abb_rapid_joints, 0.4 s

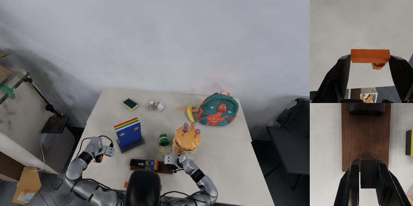R joints -47 -65 39 -12 13 36 67, 254 -135 31, 0 42 -91, 100 -1 0, 14. L joints -102 89 -101 3 -14 16 -79, 251 293 89, -10 8 -99, -99 -2 10, 47. Camera -78 -38 1030, 64 3 -77, 8 -100 3
T_ROB_R: MoveAbsJ [-47.2,-64.6,38.7,-12.5,13.0,35.6,67.3], vmax, fine, tool0;
T_ROB_R: g_MoveTo 14.0;
T_ROB_L: MoveAbsJ [-102.3,88.6,-100.6,2.7,-14.2,15.7,-79.2], vmax, fine, tool0;
T_ROB_L: g_MoveTo 47.4;

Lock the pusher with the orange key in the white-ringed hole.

T_ROB_R: g_MoveTo 0.0;
T_ROB_L: MoveAbsJ [-102.0,93.8,-95.6,-1.1,-33.0,10.2,-77.8], vmax, fine, tool0;
T_ROB_L: g_MoveTo 3.3;
